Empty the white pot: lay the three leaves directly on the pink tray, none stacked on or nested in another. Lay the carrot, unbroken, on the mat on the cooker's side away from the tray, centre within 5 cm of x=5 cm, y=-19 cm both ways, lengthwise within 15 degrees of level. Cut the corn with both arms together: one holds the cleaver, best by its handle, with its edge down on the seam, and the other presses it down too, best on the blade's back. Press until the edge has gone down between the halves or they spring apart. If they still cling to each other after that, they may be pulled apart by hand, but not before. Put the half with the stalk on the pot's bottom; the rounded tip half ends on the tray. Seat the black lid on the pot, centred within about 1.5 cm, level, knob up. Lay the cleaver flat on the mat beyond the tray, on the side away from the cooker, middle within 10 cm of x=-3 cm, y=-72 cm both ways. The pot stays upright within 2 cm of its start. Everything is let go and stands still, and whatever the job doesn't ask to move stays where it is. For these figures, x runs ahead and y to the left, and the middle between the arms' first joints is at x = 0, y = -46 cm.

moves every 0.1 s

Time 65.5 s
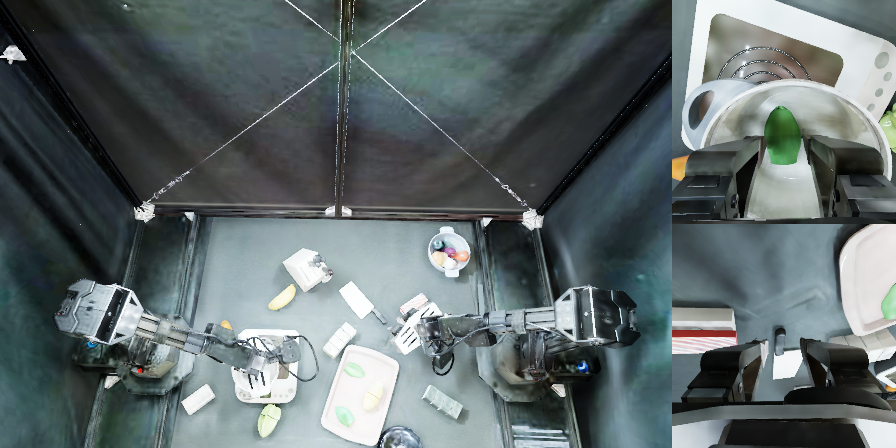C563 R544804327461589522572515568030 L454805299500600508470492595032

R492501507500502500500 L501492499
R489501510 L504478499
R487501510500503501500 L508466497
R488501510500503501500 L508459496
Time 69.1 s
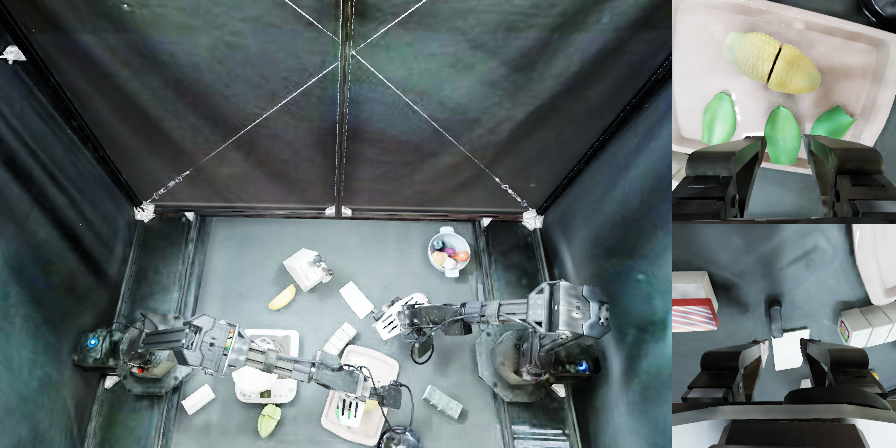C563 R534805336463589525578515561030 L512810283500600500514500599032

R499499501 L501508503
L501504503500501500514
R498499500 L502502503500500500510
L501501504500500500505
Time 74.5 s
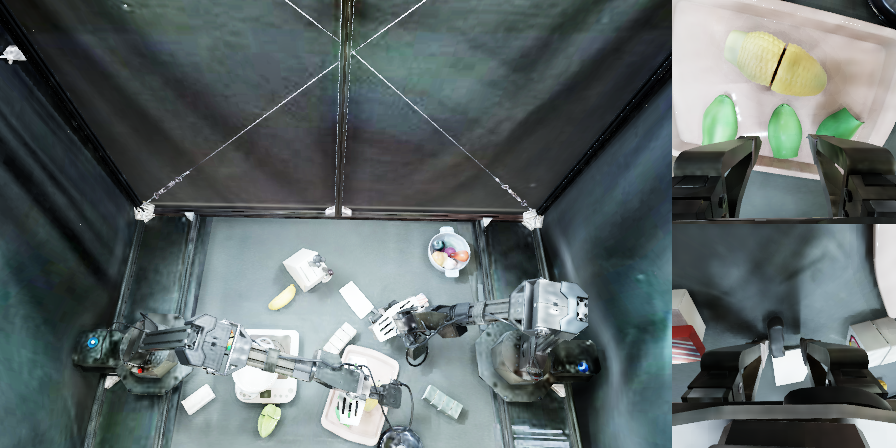C563 R533813336461588526578517560029 L513811284500600500515500599041

R503504499501499500493
R504506499500499499490
R506507498500499499493
R506506498500499499479
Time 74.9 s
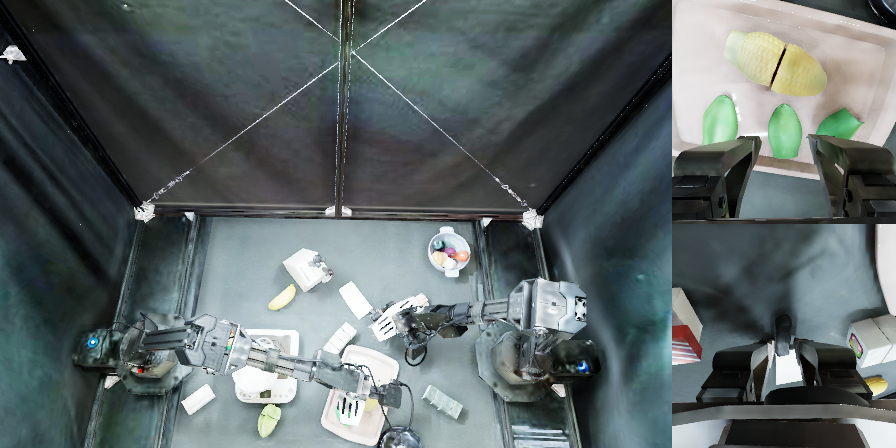C563 R532814337460588526578518559016 L513811284500600500515500599041

R507506497500499498482
R507506497500499498487
R507506497500499498487
R507506497499499498487
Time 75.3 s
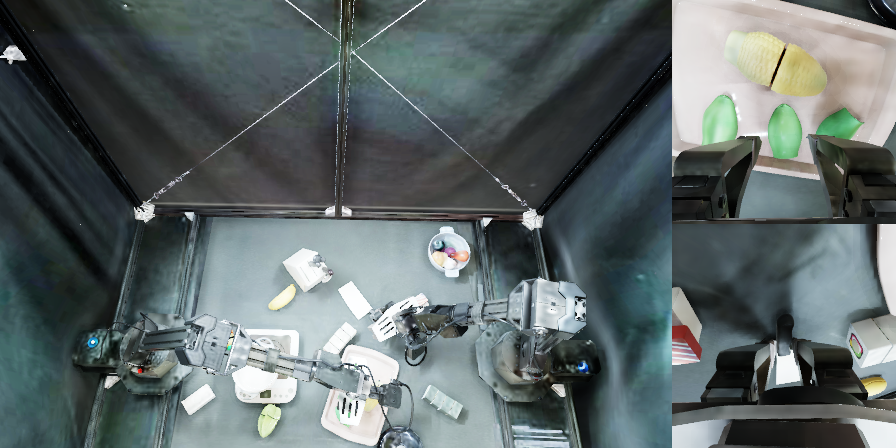C563 R532814337459587526578518560014 L513811284500600500515500599041

R507506497
R507505497
R507505497
R507506497
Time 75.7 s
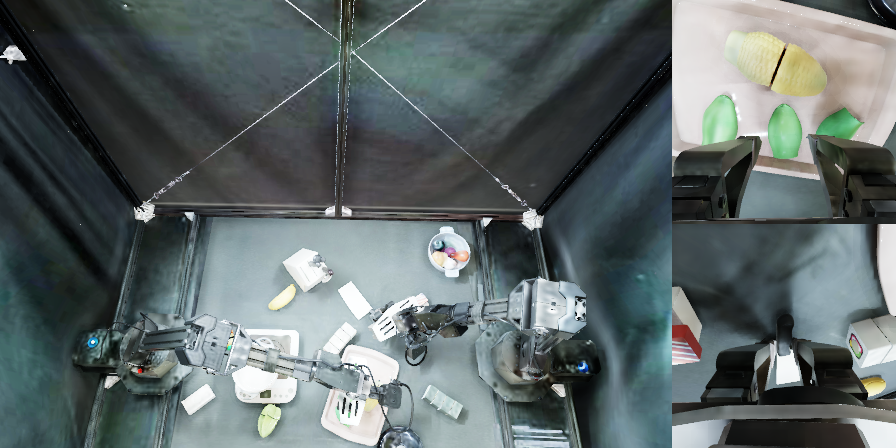C563 R532814337459588526578519560014 L513811284500600500515500599041

R507505497
R507506497
R506505497
R507506497
R507506497 L499488499
R507506496 L499475500
R506505497 L500462499
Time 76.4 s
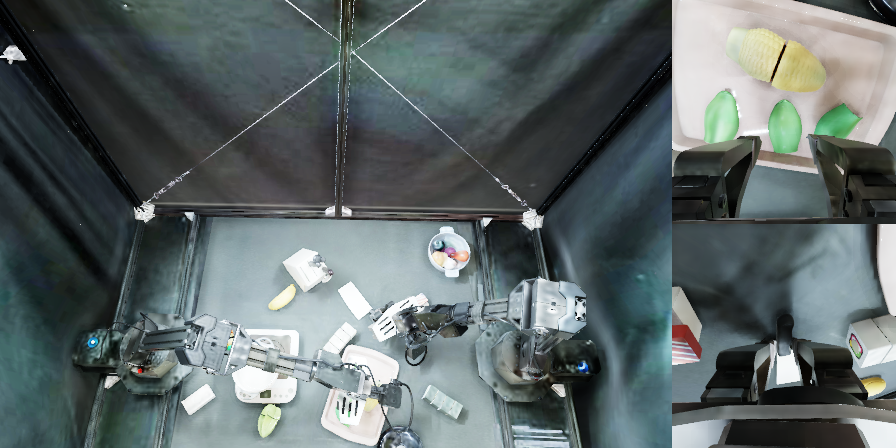C563 R532814337459588526578519560015 L512809284498600500515500599041

R507505497 L502452498499499497500
R507496498 L502459490499497489495
R507486499 L501468484499494483495
R506472498500500498490 L499482479499494481495
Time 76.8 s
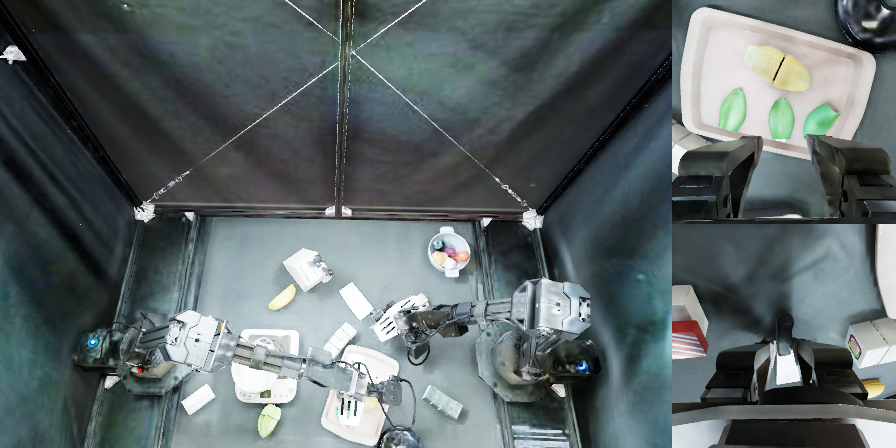C563 R533812336461589525577516562015 L513798281510599499509500600037

R503461496501500498490 L497491478499495482495
R501460495500500499490 L496496481500496485495
R501467484502495494490 L497497482500495484495
R502473477504491489490 L497497480500494481495
